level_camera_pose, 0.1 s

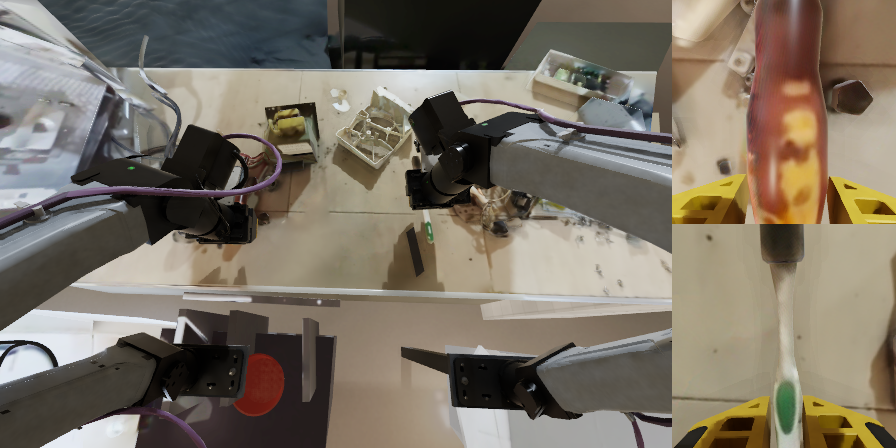R 163 509 248, 0 98 22, 100 -1 5, 12. L -195 493 182, -1 98 21, 100 1 -2, 35. Camera 548, -2 93 36, 100 2 0
R541627312500598522600499505012 L451623295499598521600501498035

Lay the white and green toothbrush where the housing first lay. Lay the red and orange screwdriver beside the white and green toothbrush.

R541623312499597525600500505000 L452621296500597525600500499000
